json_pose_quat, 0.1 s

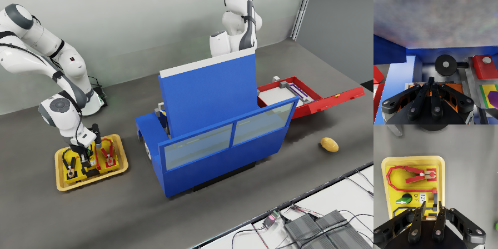R 507 -584 117, 0 0 -100, 100 -5 0, 37. L 567 110 237, 48 0 -88, 0 -100 0, 0. Camera 1335 -459 1077, -64 29 -71, 41 91 0
{"right": {"position": [0.507, -0.584, 0.117], "rotation": [0.001, -0.724, -0.690, 0.000], "gripper": 0.037}, "left": {"position": [0.567, 0.110, 0.237], "rotation": [0.001, 0.969, 0.000, 0.248], "gripper": 0.000}}

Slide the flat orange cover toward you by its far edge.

{"left": {"position": [0.560, 0.104, 0.226], "rotation": [-0.003, 0.968, 0.005, 0.250]}}
